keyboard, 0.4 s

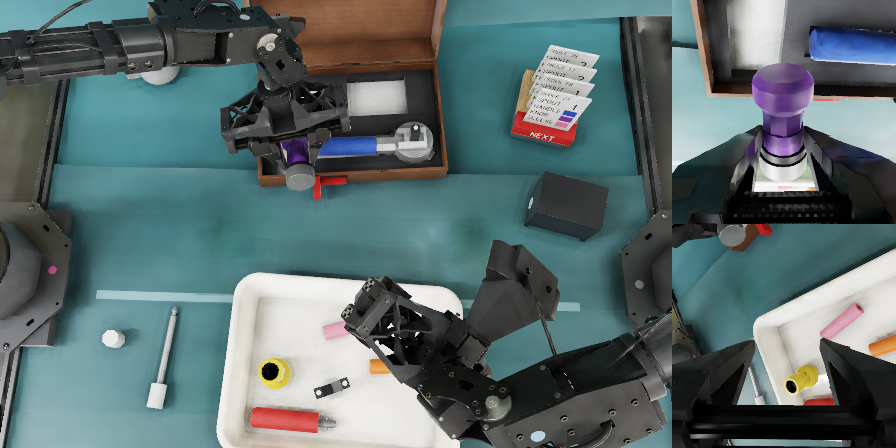R 36 605 95, -36 77 53, 69 60 -40, 50. L -66 710 311, 12 97 -23, 98 -8 16, 28. Camera 792, -2 95 30, 100 2 0

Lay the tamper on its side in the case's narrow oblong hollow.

R> d1 s1 L> a11 f14 w24 i7 e3 j3 x28
